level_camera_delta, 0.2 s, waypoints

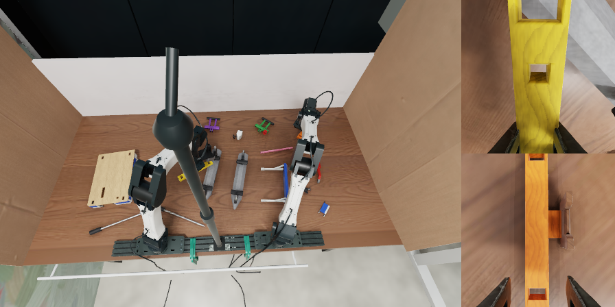R 406 926 717, 31 86 40, 77 1 -64, 40. L -163 911 459, -3 100 -4, 55 -2 -83, 24. Camera 1010, 0 86 52, 100 0 0

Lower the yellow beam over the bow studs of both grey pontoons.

R500500500500500500499 L530474483504517498476
